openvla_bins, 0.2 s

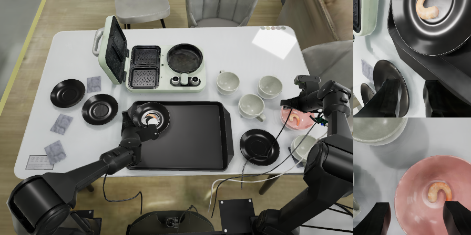R 447 -39 839, 2 13 99, 100 5 -3, 48. L -171 35 825, -20 -29 94, 21 92 33, 20. Camera 856, -1 -44 -90

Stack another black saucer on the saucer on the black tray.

85 130 130 128 121 114 147 89 113 136 124 128 119 61
